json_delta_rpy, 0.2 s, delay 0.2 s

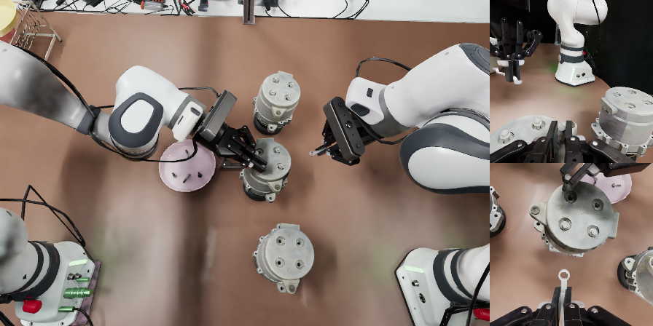R 280 -179 230, 2 37 -93, 93 33 15, 7. L 236 -22 233, -42 -83 -37, -91 39 15, 13. Camera -2 20 838, 37 -1 -93, 2 -100 2

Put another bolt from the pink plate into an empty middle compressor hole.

{"right": {"grip": 0.00}, "left": {"position": {"x": 0.8, "y": 0.0, "z": 0.0}, "grip": 0.00}}
